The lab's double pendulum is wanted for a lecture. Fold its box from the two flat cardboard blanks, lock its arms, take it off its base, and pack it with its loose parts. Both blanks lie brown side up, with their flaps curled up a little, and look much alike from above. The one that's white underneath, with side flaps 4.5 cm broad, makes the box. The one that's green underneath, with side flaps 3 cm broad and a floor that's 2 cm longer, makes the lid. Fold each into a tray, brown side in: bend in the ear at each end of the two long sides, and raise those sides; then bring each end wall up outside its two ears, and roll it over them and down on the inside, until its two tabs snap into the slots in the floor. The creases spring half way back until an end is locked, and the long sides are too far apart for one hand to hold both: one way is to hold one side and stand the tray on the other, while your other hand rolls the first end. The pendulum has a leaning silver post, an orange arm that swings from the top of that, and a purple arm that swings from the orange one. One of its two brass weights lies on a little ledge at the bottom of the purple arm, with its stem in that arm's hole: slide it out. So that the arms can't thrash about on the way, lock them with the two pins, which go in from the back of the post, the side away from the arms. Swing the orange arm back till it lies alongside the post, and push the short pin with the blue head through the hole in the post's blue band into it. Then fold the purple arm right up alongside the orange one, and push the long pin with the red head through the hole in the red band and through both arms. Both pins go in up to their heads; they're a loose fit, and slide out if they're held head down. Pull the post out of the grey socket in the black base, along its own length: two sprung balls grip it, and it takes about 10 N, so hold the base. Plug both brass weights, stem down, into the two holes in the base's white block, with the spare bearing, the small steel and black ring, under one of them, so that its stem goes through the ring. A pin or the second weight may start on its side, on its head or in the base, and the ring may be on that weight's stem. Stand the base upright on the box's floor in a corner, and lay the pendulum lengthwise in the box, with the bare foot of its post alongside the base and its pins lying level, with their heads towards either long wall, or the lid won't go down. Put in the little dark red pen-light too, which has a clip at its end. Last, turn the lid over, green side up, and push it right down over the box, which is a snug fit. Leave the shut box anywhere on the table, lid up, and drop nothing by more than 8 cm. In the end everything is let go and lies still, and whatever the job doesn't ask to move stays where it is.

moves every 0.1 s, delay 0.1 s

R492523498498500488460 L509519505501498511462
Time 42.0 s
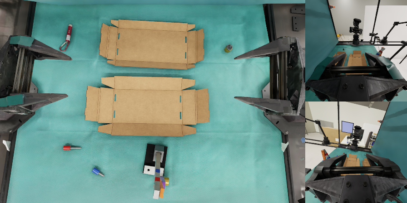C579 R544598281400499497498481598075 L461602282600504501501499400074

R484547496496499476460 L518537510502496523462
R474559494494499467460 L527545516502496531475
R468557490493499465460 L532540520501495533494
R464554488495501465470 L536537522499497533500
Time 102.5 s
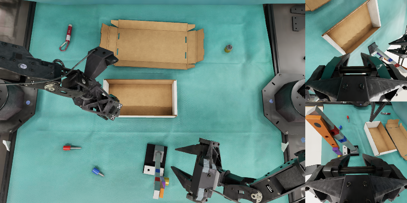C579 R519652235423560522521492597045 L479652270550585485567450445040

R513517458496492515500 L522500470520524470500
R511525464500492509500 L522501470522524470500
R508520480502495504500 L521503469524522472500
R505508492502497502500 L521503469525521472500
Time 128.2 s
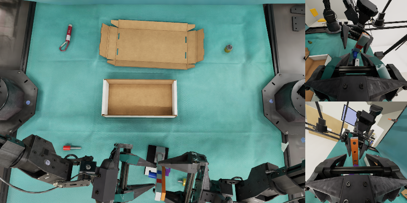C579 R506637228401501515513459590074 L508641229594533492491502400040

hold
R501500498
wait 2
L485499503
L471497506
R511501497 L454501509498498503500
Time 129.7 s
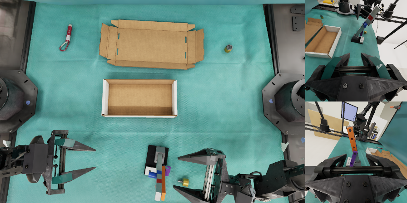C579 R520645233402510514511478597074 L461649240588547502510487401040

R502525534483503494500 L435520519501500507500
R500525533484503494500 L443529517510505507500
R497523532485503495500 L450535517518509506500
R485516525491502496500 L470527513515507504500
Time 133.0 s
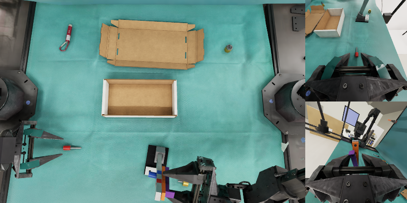C579 R509634225401502514513459590030 L439664246584554504503503400040

R500500500500500500470 L504511495
R500501501500500500481 L504509495
R499501501500500500481 L504509495499499501500
R500500500500500500481 L503505495
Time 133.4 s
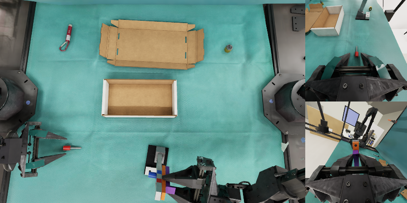C579 R509634225401502514512459590020 L440668246584554504503503400040

L503505496
L503506496
L503507497
L502504497
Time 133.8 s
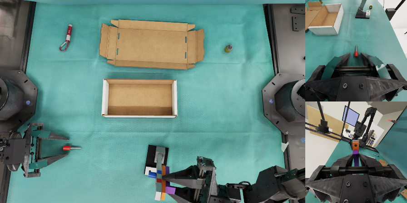C579 R509634225401502514512459590020 L440670246584554505503503400040

L501502497
L501500496
L501500497
L501500497
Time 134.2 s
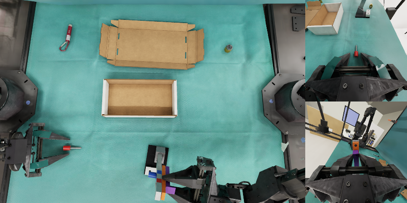C579 R509634225401502514512459590020 L441671245584554505503503400040

L501500497
hold
hold
hold
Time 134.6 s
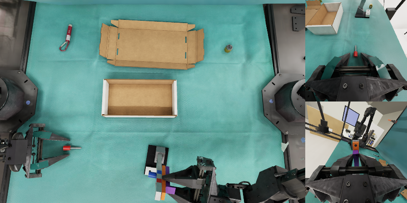C579 R509634225401502514512459590020 L441671245584555504504503400040

hold
L500500500499500500461
L500499500499500500461
L500499500500500500475
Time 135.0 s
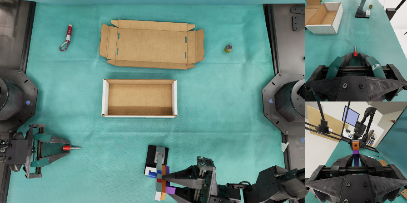C579 R509634225401502514512459590020 L441671245584555504504502400013

L500499500500500500488
L500500501500499500488
L500499500500500500488
hold
hold
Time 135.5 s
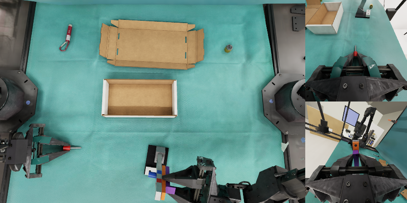C579 R509634225401502514512459590020 L441670245584555504504501400013

hold
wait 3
L502486499
L503472499
L521464493499502498490
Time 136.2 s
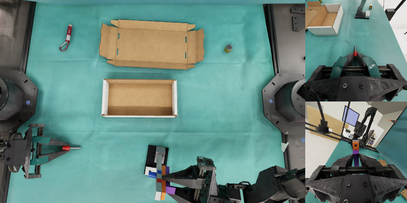C579 R509634225401502514512459590020 L441666245583555505504503400013

L538462487498504497490
L552463483498505496490
L556463481499506495490
L556464479499507495490
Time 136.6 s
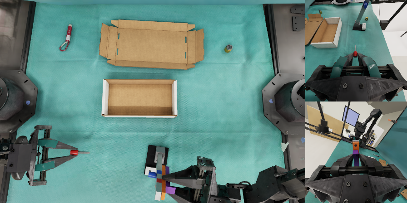C579 R509634225401502514512459590020 L454655242585553501500503400013

L556463477498507495490
L556463476498508495490
L558460476498508494490
L556463477499508494490
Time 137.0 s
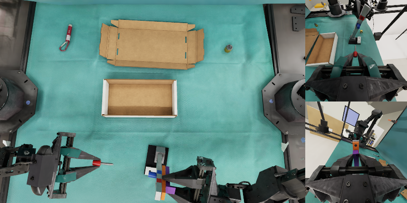C579 R509634225401502514512459590020 L476642234588548493491502400013

L555466478499507495490
L548477482500505497490
L543486486499503498490
L527492490
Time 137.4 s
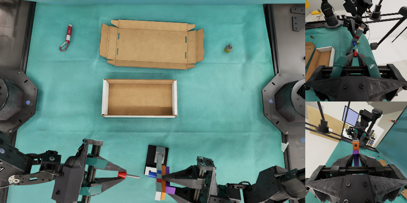C579 R509634225401502514512459590020 L492634230589545488486502401013

L513495493
L505495494
L503496494
L503495494
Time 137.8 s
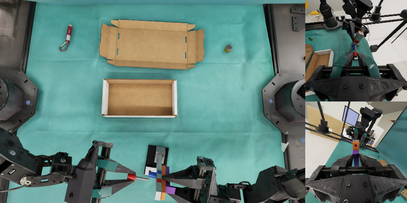C579 R509634225401502514512459590020 L495634229589545488485502401013

L503495494
L502497496
L501498497
L500499498
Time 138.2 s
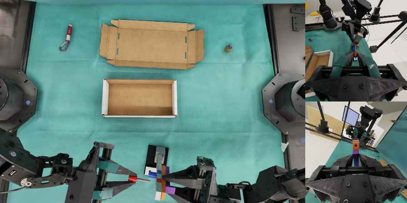C579 R509634225401502514512459590020 L496633228589544487485502401013

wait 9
L503501499500498500490
L505500498
L506501497500497499490
L506500497500497499490
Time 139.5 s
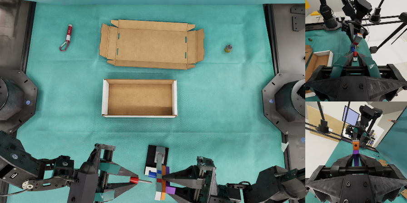C579 R509634225401502514512459590020 L497633228589544488486501401013

L505500498
L502500498
hold
hold
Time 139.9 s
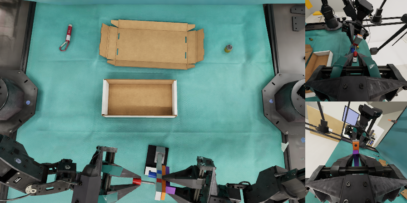C579 R509634225401502514512459590020 L498633227590543490489501401013

hold
hold
hold
hold
hold
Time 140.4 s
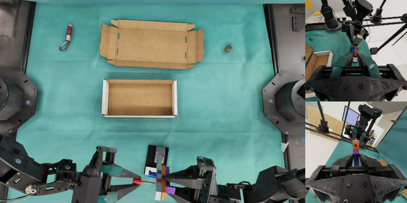C579 R509634225401502514512459590020 L499633227590543490489501401013

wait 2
L502500500
L504500500
L505500500
L505501500
L504501501
L503501500
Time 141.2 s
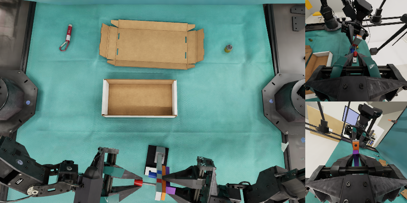C579 R509634225401502514512459590020 L500633226590543490489501401013

L502500501
hold
L503500499
L506500500
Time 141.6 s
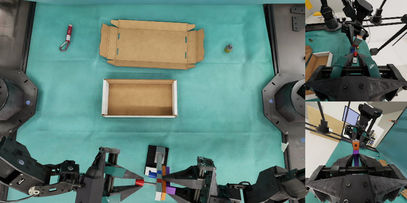C579 R509634225401502514512459590020 L500633226590543491489501401013

L506500499
L506501499
L507501499
L506500499
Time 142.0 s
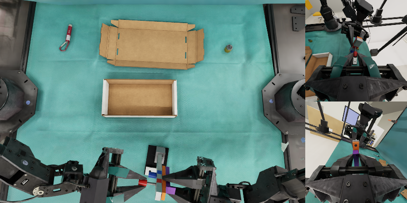C579 R509634225401502514512459590020 L503633226590543491489501401013

L506501499
L507500500
L506500499
L506501500
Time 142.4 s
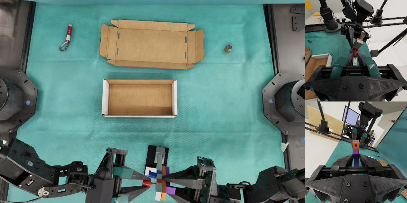C579 R509634225401502514512459590020 L505633226590543490489502401013

L507501499
L506500499
L506501499
L506501500
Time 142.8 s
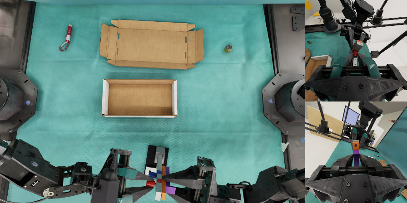C579 R509634225401502514512459590020 L507633226590543491489502401013

L505501499
L503501500
R499500502 L502501501
R498500503 L502501501
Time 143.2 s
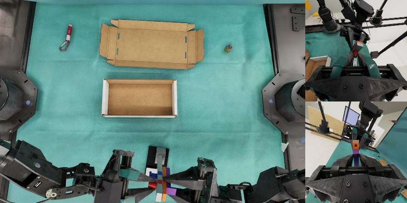C579 R510634224401502514512459590020 L508633225590543490488502401013

R499500502
R499500502 L500500500
R498500503 L500500500
R498500503
R498500503
R498500503500501500540 L500500500500500500540
R499500502500501500540 L501500501500500500540
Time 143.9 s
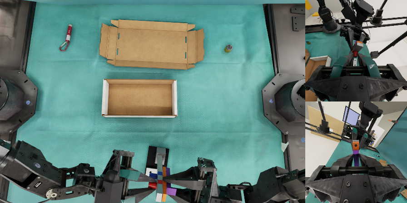C579 R510634225401502514512459590026 L508633225590543490488502401021

R500501501500500500533 L500500500500500500540
R503500494500499500514 L500500501500500500522
R504501493 L500499501500500499508
R504501493
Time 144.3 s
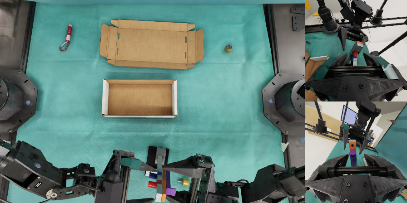C579 R509634227401501516514459590059 L508633225590543490488502401062

R503500494
R501500497
hold
hold
